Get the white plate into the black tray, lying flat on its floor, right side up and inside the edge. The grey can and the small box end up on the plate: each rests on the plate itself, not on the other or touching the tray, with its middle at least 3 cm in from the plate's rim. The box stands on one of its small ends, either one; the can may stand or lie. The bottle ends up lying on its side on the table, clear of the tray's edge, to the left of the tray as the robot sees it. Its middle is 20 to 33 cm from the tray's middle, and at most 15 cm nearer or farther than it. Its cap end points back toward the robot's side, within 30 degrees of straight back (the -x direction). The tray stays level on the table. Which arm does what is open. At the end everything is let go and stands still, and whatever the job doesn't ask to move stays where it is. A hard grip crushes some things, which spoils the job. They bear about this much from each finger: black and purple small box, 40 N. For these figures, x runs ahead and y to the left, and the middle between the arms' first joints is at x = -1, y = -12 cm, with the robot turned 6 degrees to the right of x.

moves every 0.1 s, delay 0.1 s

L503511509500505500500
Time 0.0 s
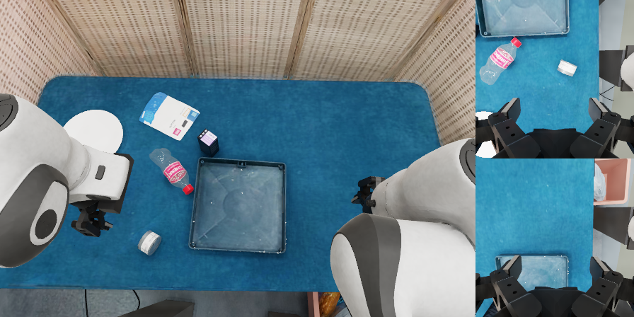C568 R561642274499600501492501400085e550557155 L439643285501600497489498401085e427556170

L507522519500511500500
L508526521500512500500
L510536525499515500500
L511542528498517500500
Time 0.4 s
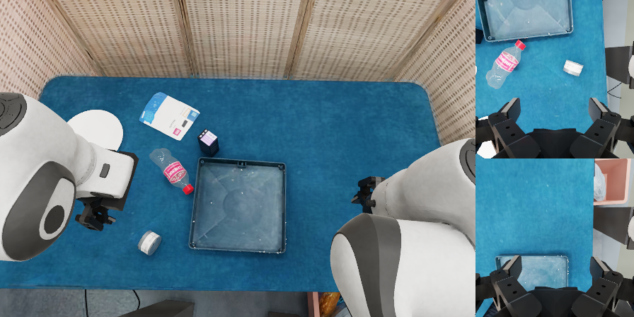C568 R561642274499600501492501400085e550557155 L441647290501600500480500402085e427554175

L511544530498518500500
L511545531498518501500
L510544533498519501500
L509541533499519501500
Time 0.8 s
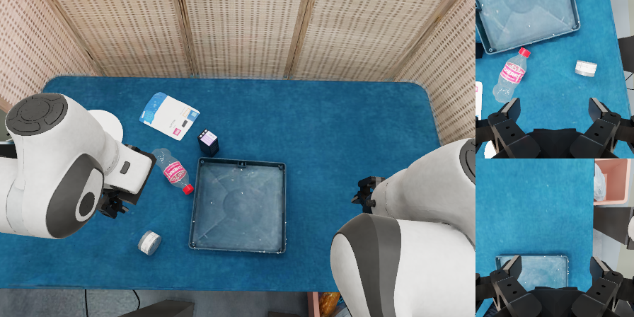C568 R561642274499600501492501400085e550557155 L444659298502600500464500407085e428551188

L509540535499519501500
L509541536499519501500
L509541536499519501500
L509542536499519502500
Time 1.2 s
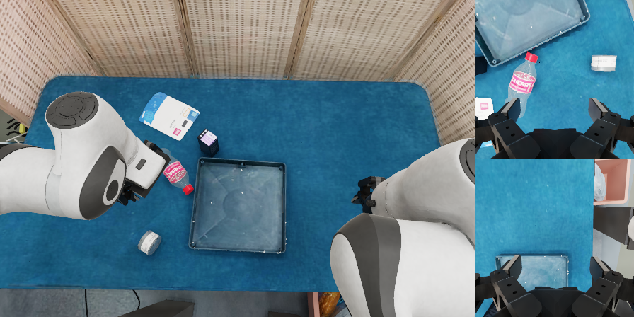C568 R561642274499600501492501400085e550557155 L448669306502600500448501415085e430549203

L509542536499519502500
L509540535499518502500
L506532527499514501500
L505528524499512501500
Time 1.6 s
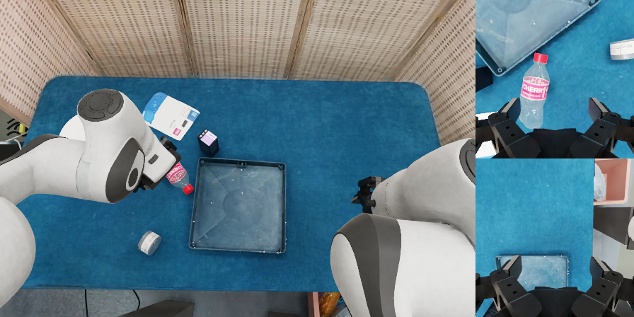C568 R561642274499600501492501400085e550557155 L451679314502600500435501424085e432550217

L504524521500511501500
L504521519500510501500
L503519517500509501500
L503518515500508501500
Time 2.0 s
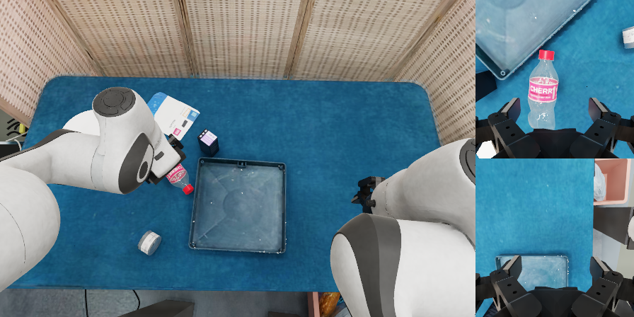C568 R561642274499600501492501400085e550557155 L452684319501600500429501430085e434552225

L503516513500507501500
L503515512500506501500
L502515511500506501500
L502514511500506501500
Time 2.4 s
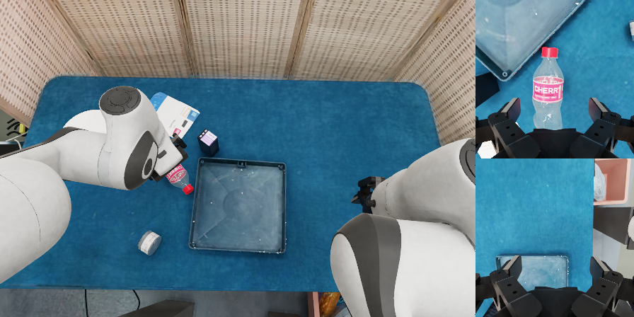C568 R561642274499600501492501400085e550557155 L453687321501600500425501434085e435553230

L502514511500505501500
L502512509499504501500
L502510507499503501500
L501508505500503501500
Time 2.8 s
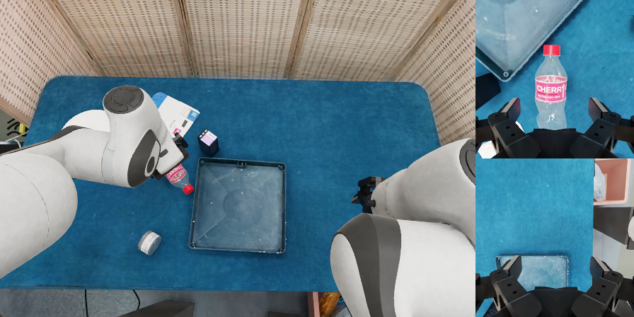C568 R561642274499600501492501400085e550557155 L453688323501600500424501435085e435554231

L501507504
L501507504
L500507503
L500506503
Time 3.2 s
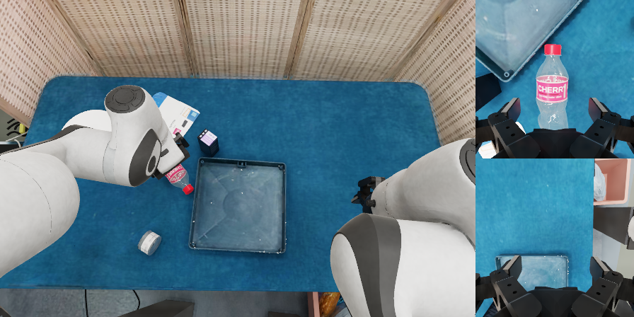C568 R561642274499600501492501400085e550557155 L454689323501600500423501436085e436554233

L499505503
L499503503
L499501502
hold
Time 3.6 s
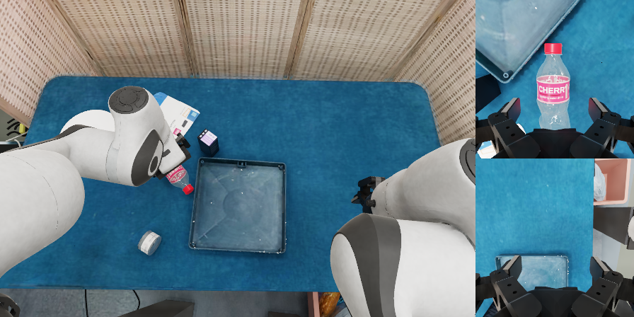C568 R561642274499600501492501400085e550557155 L454691324500600500422500437085e436555234

hold
L500498499
L500499499
L500499499
L500499499
L500499499
L500499499
L500499499
L500513499
L500525499
L500527499
L500533498
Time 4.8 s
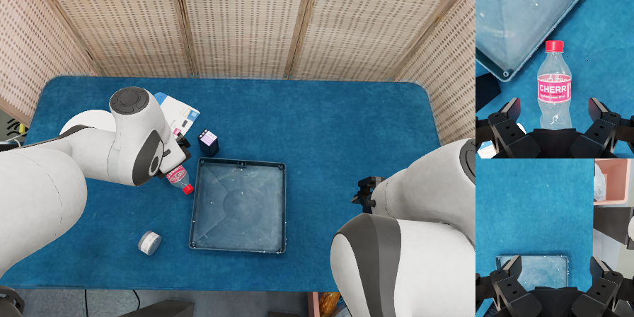C568 R561642274499600501492501400085e550557155 L453694325500600501422501437085e437556237

L500532498
L501530499
L501526499
L501518499
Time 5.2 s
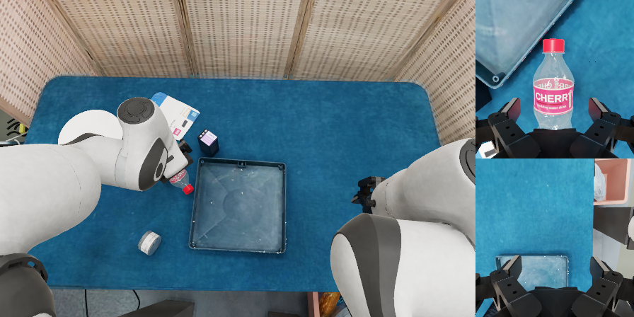C568 R561642274499600501492501400085e550557155 L453702324500600500422500437085e438558242

L501514500
L502511501
L502511501
L502513501
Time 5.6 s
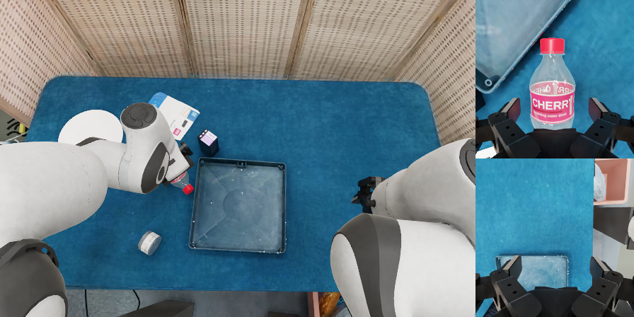C568 R561642274499600501492501400085e550557155 L453705324500600500422500437085e439560245

L502514501
L502515501
L502512501
L502509502
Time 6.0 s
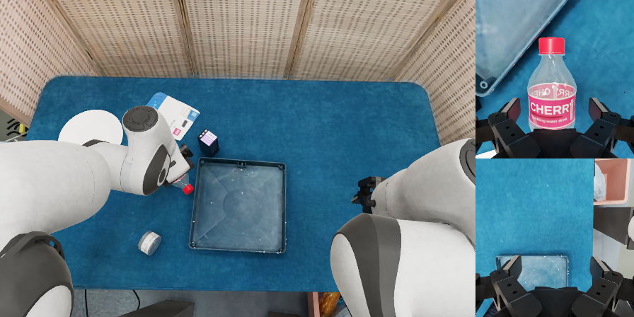C568 R561642274499600501492501400085e550557155 L453708324500600500422500437085e439561246

L502505502
L502504502
L502503503
L502503502
L502503502
L502503501
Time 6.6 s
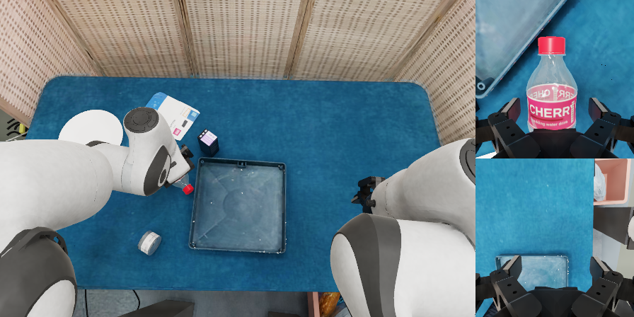C568 R561642274499600501492501400085e550557155 L453709324500600500422500437085e439562247

L502502501
L502501500
hold
hold
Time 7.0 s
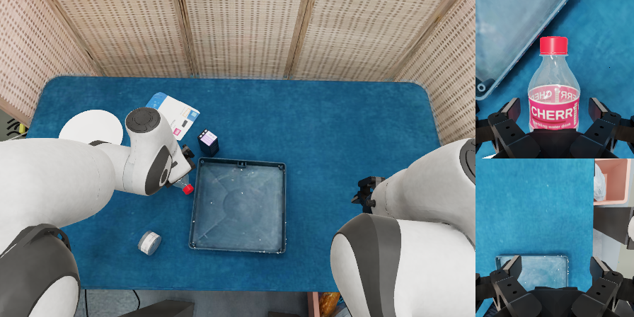C568 R561642274499600501492501400085e550557155 L454709324500600500422500438085e439562248

hold
hold
L499499500500499499460
L499499500500499499460
L499499500500499499460
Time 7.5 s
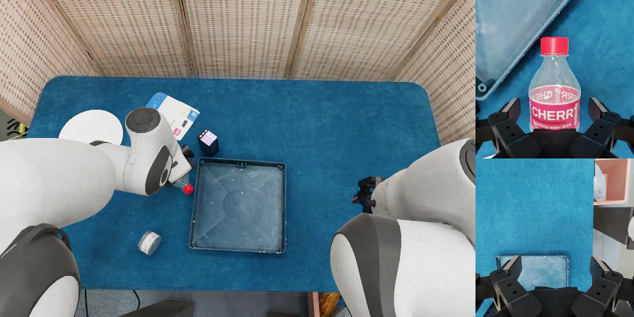C568 R561642274499600501492501400085e550557155 L454709324501600500423501437062e439562248

L499499500500500500460
L500500499500500500460
L500500499499501500460
L500500499499501500460
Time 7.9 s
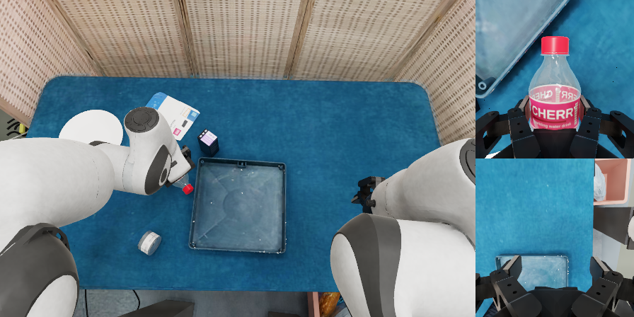C568 R561642274499600501492501400085e550557155 L454709324501600500423501437055e439562248

hold
hold
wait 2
L499484498
L497468497
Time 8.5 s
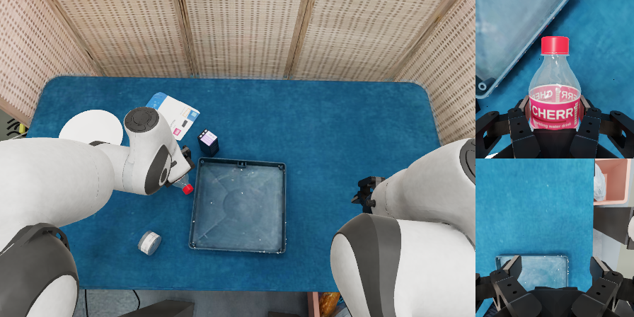C568 R561642274499600501492501400085e550557155 L454709324501600500422500437055e439561247

L490463493500506500490
L484462488501512500490
L478471482501518500490
L475482475500521500490
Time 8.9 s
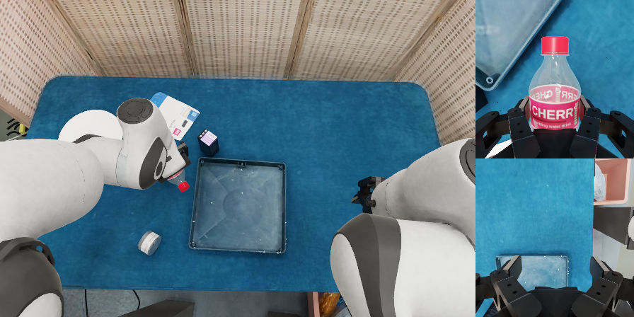C568 R561642274499600501492501400085e550557155 L451701325501600500416501445055e437559243

L475491472500523500490
L476496471500524500490
L478496473501524500490
L481496477502521500490
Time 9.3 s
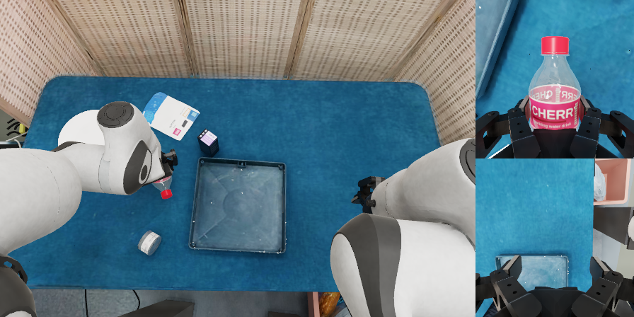C568 R561642274499600501492501400085e550557155 L442701319501600497404500471055e434557239

L486494481502517500490
L490496485503512500490
L493498488503509500490
L495500489503507501490
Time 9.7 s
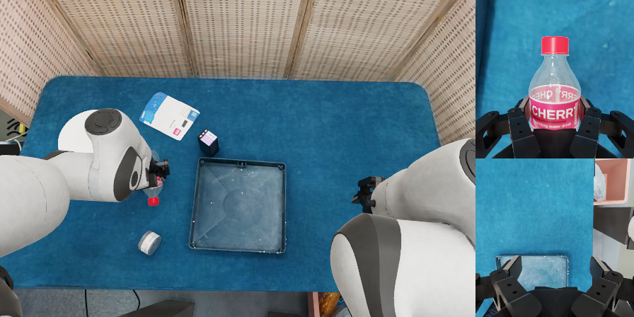C568 R561642274499600501492501400085e550557155 L438702316501600497401501484055e432556238

L495502489502506501490
L495503490502505501490
L494503491502505501490
L494503492503505501490
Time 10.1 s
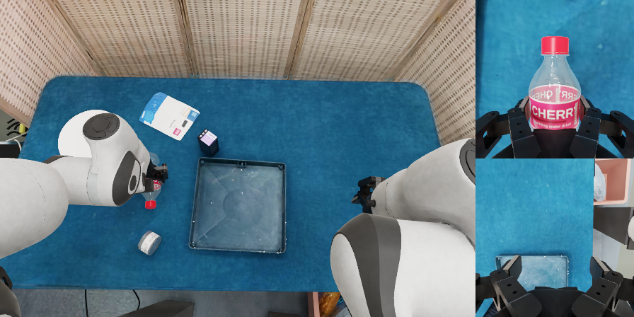C568 R561642274499600501492501400085e550557155 L437703314501600497401501488055e432556238

L495502494503503501490
L497501495502502501490
L498500496
L498500496
